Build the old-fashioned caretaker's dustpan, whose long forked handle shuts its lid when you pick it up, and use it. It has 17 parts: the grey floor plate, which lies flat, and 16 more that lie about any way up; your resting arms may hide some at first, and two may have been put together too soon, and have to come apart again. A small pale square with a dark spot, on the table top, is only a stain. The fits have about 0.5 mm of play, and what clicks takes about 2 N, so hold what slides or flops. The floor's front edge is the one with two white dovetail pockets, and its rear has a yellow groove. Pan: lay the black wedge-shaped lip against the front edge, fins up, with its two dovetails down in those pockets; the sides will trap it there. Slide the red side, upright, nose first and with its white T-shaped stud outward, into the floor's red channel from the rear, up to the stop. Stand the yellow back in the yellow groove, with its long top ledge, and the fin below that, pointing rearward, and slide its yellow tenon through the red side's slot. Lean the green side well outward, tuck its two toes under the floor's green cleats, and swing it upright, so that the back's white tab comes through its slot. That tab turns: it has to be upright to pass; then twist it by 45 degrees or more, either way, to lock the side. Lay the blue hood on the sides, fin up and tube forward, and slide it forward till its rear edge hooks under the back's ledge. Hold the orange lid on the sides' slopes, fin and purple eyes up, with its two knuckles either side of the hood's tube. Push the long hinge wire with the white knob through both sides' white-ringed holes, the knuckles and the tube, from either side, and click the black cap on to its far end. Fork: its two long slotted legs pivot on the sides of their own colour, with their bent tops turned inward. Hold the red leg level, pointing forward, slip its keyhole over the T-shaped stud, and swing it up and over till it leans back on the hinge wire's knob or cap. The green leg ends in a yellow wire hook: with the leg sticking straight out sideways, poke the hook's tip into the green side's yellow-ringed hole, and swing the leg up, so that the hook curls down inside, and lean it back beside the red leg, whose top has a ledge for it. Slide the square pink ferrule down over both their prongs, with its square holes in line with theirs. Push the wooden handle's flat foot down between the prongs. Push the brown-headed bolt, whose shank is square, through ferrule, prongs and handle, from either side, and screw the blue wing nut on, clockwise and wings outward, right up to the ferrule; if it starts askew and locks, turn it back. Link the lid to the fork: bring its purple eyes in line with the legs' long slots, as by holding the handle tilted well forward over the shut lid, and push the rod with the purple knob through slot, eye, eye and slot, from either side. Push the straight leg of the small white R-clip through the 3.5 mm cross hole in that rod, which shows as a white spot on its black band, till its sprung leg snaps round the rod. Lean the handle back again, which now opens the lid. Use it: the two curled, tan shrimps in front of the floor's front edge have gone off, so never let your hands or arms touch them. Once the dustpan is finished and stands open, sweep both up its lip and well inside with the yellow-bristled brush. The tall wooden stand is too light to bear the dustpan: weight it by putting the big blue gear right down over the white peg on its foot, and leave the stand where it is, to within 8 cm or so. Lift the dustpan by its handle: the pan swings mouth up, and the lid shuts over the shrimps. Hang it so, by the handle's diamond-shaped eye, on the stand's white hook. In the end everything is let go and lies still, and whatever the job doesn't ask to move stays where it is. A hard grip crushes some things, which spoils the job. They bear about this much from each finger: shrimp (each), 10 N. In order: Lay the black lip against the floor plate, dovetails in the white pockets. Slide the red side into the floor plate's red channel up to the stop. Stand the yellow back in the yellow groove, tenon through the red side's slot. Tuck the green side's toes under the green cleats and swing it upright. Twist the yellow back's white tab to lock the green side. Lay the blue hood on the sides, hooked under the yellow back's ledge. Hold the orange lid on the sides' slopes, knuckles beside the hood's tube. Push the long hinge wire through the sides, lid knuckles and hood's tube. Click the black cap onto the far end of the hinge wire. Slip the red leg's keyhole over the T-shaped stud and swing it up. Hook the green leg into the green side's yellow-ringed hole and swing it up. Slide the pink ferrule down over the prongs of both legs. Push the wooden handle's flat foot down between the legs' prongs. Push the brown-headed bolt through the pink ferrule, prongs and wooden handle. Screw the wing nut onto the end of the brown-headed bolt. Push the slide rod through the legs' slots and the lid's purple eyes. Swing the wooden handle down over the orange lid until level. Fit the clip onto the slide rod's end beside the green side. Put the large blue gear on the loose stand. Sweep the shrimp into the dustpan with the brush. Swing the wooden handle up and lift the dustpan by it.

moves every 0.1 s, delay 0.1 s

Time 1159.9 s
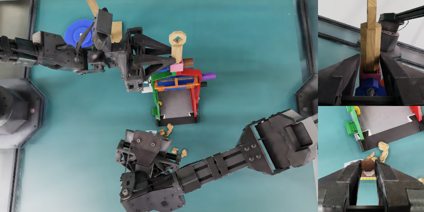C577 R491677271519570569597497477013 L502637313600496503501467406021

R483491507500481502490
R485492507500482502490
R489491505500487502490
R492493504500491502490
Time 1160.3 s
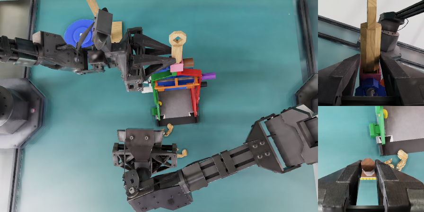C577 R486677273503570571600498498014 L502637313600496503501467406021

R493495504500493502490
R494495503499494502490
R497496502499497501490
R498498502
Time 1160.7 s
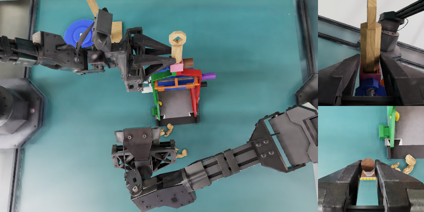C577 R484678274496570571600498507014 L502637313600496503501467406021

R499498502
R500500501
R500502502
hold
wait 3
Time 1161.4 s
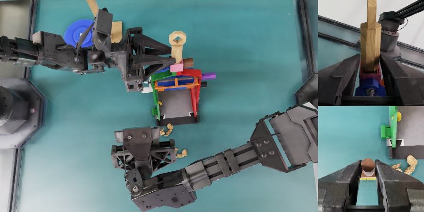C577 R484678274496570571600498508014 L502637313600496503501467406021

R501501502
hold
hold
R503501502
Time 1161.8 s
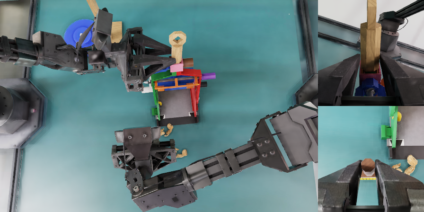C577 R484679274495570571600499508014 L502637313600496503501467406021

R506502503
R509501504
R511501503
R511502502
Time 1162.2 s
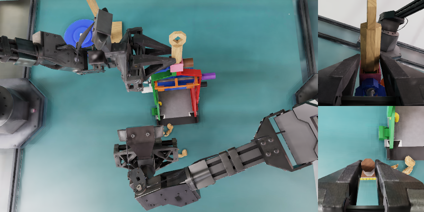C577 R486678275494571571600500508014 L502637313600496503501467406021

R511502502
R510502501
R510502500
R510502499
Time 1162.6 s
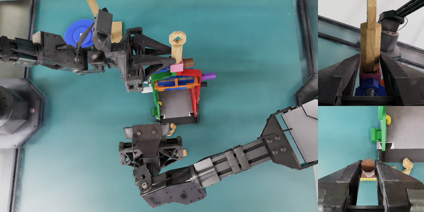C577 R489678276495571571600500508013 L502637313600496503501467406021

R510502498
R507502498
R505503497
R504502497
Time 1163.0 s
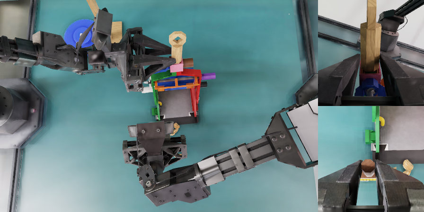C577 R491678277495571571600500507013 L502637313600496503501467406021

R503502497
R503502496
R502502496
R502502497
R502502497
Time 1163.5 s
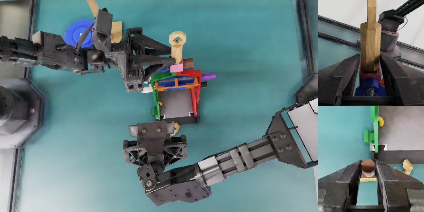C577 R491678277495571571600499507013 L502637313600496503501467406021

R501502497
R501502497
R501502498
R500502498
R500502498
R500501498
R500501498
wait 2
R498497497501499500490
R497494494
R499493488502499501490
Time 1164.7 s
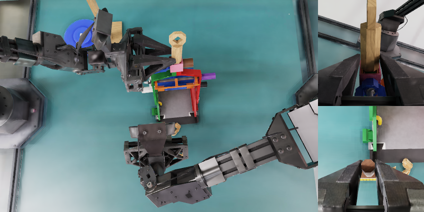C577 R492678276496570571600499507013 L502637313600496503501467406021

R502492484
R507492484
R511492488
R514492497
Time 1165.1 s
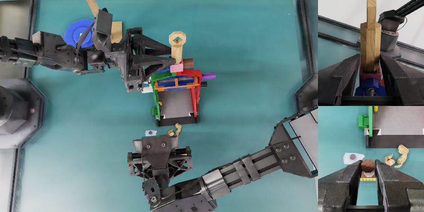C577 R494678269495569572600498508013 L502637313600496503501467406021

R516492501
R513492503
R511494505
R509495505
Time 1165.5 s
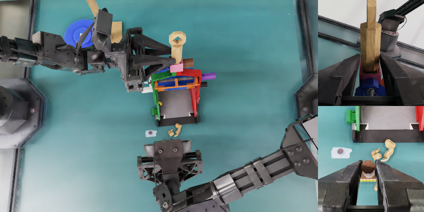C577 R500678268495569572600499508013 L502637313600496503501467406021

R507496505
R506496505
R505498506
R505500506
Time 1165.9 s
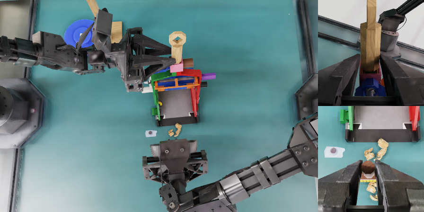C577 R503678268494569572600499509013 L502637313600496503501467406021

R505500506
R503500505
R502500505
R501500506
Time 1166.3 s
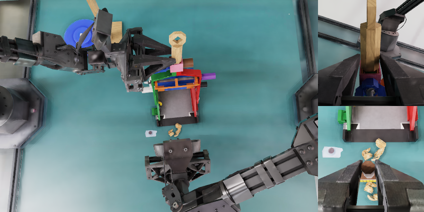C577 R503678268493569572600500509013 L502637313600496503501467406021

R501500506
R501500506
R501500506
R501500506
R501500506
R501500505
R501500506
R501500506
R501500506
R501500505
R502499505
R502498505
R501498506
R501498507
R500498509
R500499510
R500498510
R500498510
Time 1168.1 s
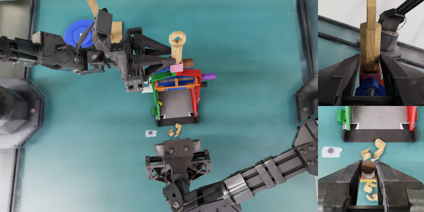C577 R504678268493569572600500509013 L502637313600496503501467406021

R500498509
R500499509
R500499509
R500499509
R500499509
R500499509
R500499509
R500499509
R500498509
R500499509
R500499509
R500499507
R500499505
R500498503
R500499502500501500490
R499498501
R498497502
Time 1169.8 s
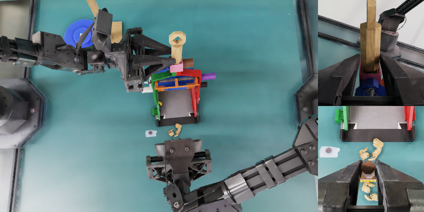C577 R505678268494570572600500508013 L502637313600496503501467406021

R498497502
R498497502
R498497502
R498497502
R498497502
R498497502
R498497502
R498497502
R498498502
R498498502
R498497501
R498498501
R499498501
R499498501
R499498501
R499498501
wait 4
R499499506
R499499511
R500500514
R501500516
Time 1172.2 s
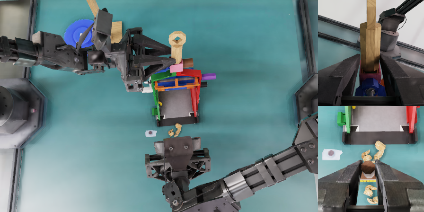C577 R503678269494570571600501508013 L502637313600496503501467406021

R502501516
R502501515
R502501515
R502501515
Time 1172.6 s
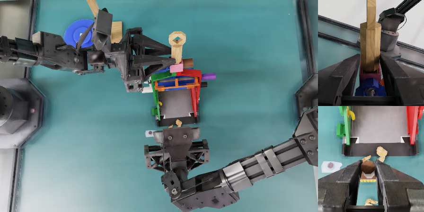C577 R503678274494570571600501508013 L502637313600496503501467406021

R502500514
R502500513
R502500511
R502500510
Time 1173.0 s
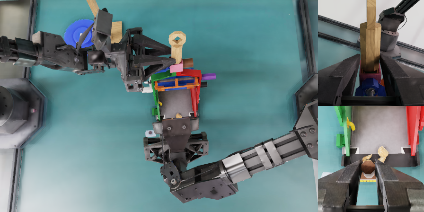C577 R503677279494570571600501508013 L502637313600496503501467406021

R502500509
R502500509
R503500507
R503500504
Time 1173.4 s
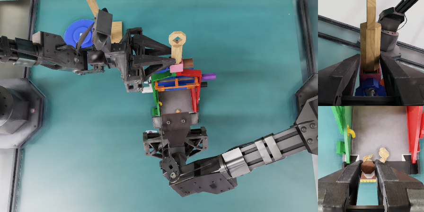C577 R502677282494570571600501508013 L502637313600496503501467406021

R503501503
R503501501
R503501501
R503501501
R503501501
